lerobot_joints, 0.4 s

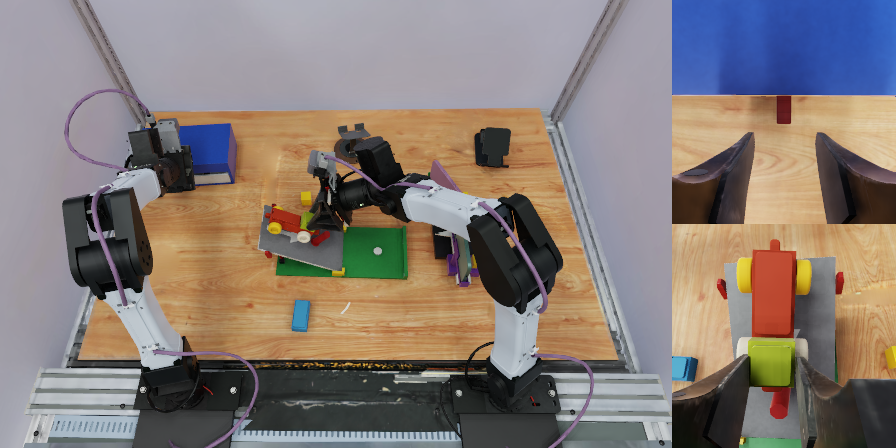R joints 35 110 74 -1 -50 -22, 321 71 138, -2 93 -38, 99 -3 -13, 32. L joints 12 108 69 -4 6 6, 473 393 70, 72 5 -70, 7 -100 0, 41. Camera -196 -4 958, 52 2 -85, 1 -100 -2
{"right_j1.pos": 34.9, "right_j2.pos": 109.5, "right_j3.pos": 74.0, "right_j4.pos": -0.6, "right_j5.pos": -50.1, "right_j6.pos": -21.6, "right_grip.pos": 35, "left_j1.pos": 12.1, "left_j2.pos": 108.4, "left_j3.pos": 68.8, "left_j4.pos": -4.4, "left_j5.pos": 5.8, "left_j6.pos": 5.9, "left_grip.pos": 46}

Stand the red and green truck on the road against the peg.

{"right_j1.pos": 34.1, "right_j2.pos": 110.0, "right_j3.pos": 73.8, "right_j4.pos": -0.3, "right_j5.pos": -51.1, "right_j6.pos": -20.1, "right_grip.pos": 0, "left_j1.pos": 12.1, "left_j2.pos": 108.4, "left_j3.pos": 68.8, "left_j4.pos": -4.4, "left_j5.pos": 5.8, "left_j6.pos": 5.9, "left_grip.pos": 45}
